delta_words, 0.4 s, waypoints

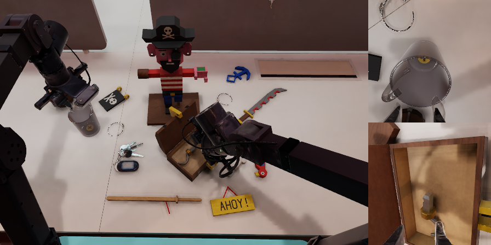R 42 607 316, -28 86 42, 60 50 -63, 26. L -319 542 422, 0 100 0, -51 0 -86, 28. Camera 690, -1 84 54, 100 1 0

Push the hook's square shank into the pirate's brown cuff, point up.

R left 1 down 10 near 3 tipnear 2 tipleft 1 close 1 L right 0 close 1
